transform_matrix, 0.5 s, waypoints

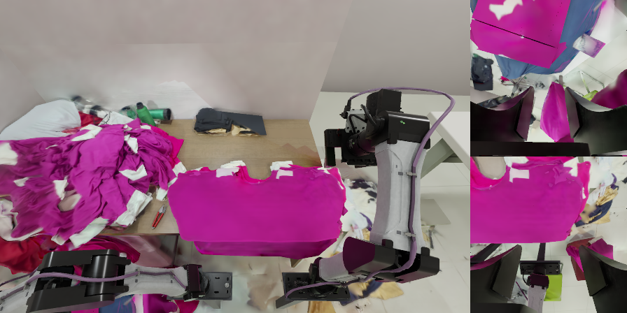R 276 -241 315, 50 -1 -87, 0 -100 0, 87. L -123 580 19, -2 10 -99, 54 -84 -10, 46. Camera -108 70 822, 63 1 -78, 1 -100 -1
right matrix: 0.866 -0.005 0.500 0.276 -0.002 -1.000 -0.007 -0.241 0.500 0.005 -0.866 0.315; gripper: 0.087
left matrix: 0.842 0.539 -0.019 -0.123 0.538 -0.836 0.104 0.580 0.040 -0.098 -0.994 0.019; gripper: 0.046

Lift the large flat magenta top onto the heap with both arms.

right matrix: 0.866 -0.004 0.500 0.276 -0.001 -1.000 -0.006 -0.241 0.500 0.005 -0.866 0.315
left matrix: 0.630 0.775 0.050 0.048 0.775 -0.632 0.023 0.531 0.050 0.025 -0.998 0.159
